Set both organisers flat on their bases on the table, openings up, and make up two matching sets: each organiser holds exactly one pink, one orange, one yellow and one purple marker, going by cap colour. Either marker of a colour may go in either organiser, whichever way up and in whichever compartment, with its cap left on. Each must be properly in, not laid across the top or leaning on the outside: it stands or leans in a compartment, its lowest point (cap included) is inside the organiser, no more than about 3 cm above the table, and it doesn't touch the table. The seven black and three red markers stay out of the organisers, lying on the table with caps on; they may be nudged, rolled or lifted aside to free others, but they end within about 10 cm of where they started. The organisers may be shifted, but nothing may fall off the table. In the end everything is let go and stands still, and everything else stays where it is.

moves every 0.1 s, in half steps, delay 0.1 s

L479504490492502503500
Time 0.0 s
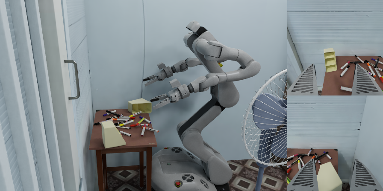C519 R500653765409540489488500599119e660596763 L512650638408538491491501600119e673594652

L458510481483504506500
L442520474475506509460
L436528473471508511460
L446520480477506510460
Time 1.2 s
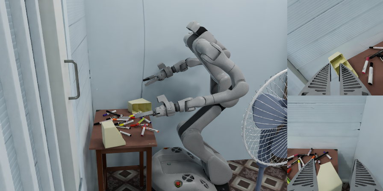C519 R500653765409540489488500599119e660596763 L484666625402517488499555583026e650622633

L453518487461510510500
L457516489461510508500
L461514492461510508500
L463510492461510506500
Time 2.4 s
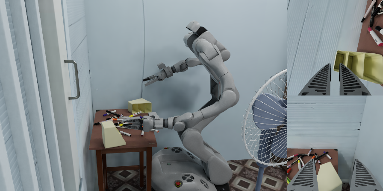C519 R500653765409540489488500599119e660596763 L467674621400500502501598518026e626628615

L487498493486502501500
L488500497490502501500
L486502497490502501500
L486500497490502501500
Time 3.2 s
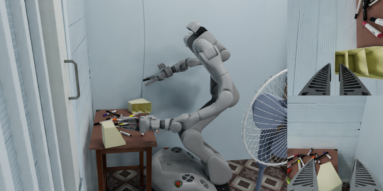C519 R500653765409540489488500599119e660596763 L462674620400500506500600501026e621628612

hold
hold
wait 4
L474500501
L447500502498504500500
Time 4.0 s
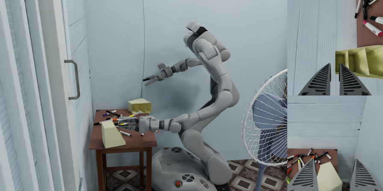C519 R500653765409540489488500599119e660596763 L461674620400500507500600501026e619628611

L439496502
L446494500
L462496502
L474496499
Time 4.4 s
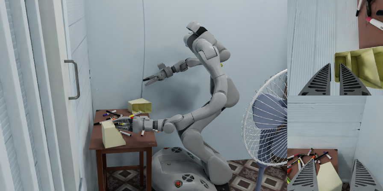C519 R500653765409540489488500599119e660596763 L451674621400500508500600500026e611630611

L484500500
L490500501
L494502501502500500474
L498502502502500500474
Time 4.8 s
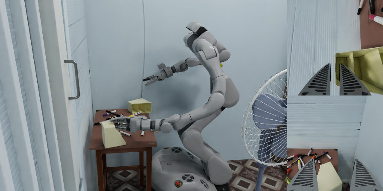C519 R500653765409540489488500599119e660596763 L448674621400500508500600500017e608630611

L500500502500500500492
hold
L496492498504496496500
L494486495509492495500
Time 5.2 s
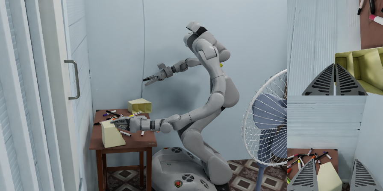C519 R500653765409540489488500599119e660596763 L447674622400501508501600501002e608631612

L489478487515486492498
L484480484522482486498
L480480484526478485498
L477482486528476483498
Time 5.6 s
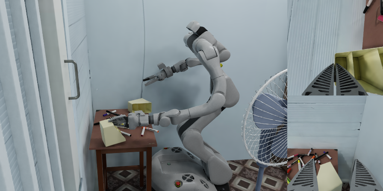C519 R500653765409540489488500599119e660596763 L444671620400510498509599514002e610633616

L474486483528476483498
L472482481528476485498
L471486485528478485498
L471490489530478485498
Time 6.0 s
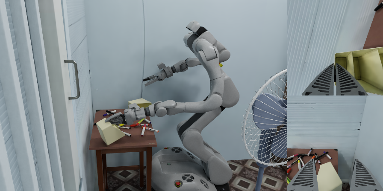C519 R500653765409540489488500599119e660596763 L440670617404524487519592534002e606638623

L471492487530478485498
L471494487530476485498
L473496487530476485498
L473498489528478485498
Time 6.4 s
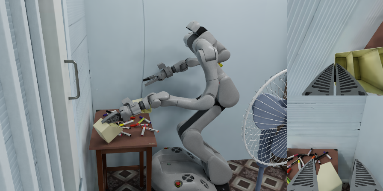C519 R500653765409540489488500599119e660596763 L435672616411540479523580555002e596641629

L475500489528478485498
L477504490528478485498
L479506490530478485498
L479508490530478483498
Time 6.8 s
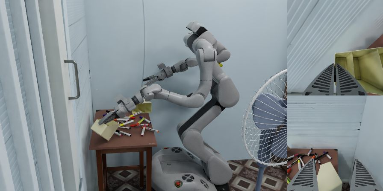C519 R500653765409540489488500599119e660596763 L432674614418552476523567570002e583641634

L481510492530478483498
L481510494528478483498
L485514494528480483498
L487514495528480485498
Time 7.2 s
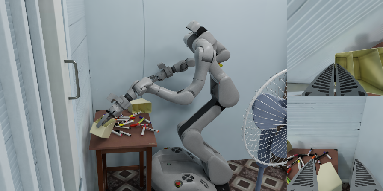C519 R500653765409540489488500599119e660596763 L429678614431569478519547587002e565636636

L488516495530478483498
L490518499530480483498
L490516499530480483498e428456516
L492520501530480483498e430452519
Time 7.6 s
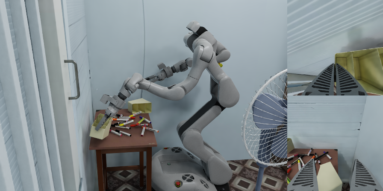C519 R500653765409540489488500599119e660596763 L428683612441579482511529595002e552629636

L492522515530482483498
L495518510528484483498
L495510508519488488498
L496504504513492493498e472476513
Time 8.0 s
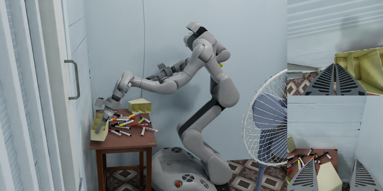C519 R500653765409540489488500599119e660596763 L427688613454588492502509600002e540620637

L500508504509494495498e482486518
L494510517508498497498
L495508510508496497498
L496510504508496497498
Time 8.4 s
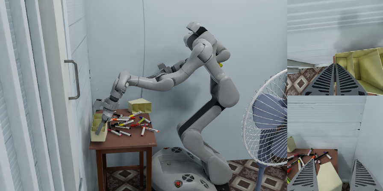C519 R500653765409540489488500599119e660596763 L428690613457590495498504600002e537616638

L495508506506496497498
L498506504506498497498
L497502506
Le497500512
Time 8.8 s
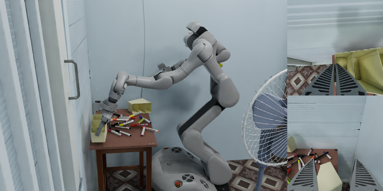C519 R500653765409540489488500599119e660596763 L428692613459591498496500600002e534613638

Le499502514
L495498513
L497498508
hold
